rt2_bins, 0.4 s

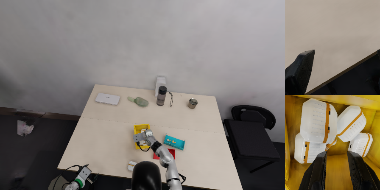R 405 -2 54, 31 12 -94, 90 27 33, 27. L 173 319 56, 75 -39 -53, -55 -82 -18, 82. Camera -85 33 1073, 66 -1 -75, 3 -100 3

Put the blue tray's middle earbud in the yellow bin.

0 116 119 167 139 131 102 174 128 128 128 128 128 128 0
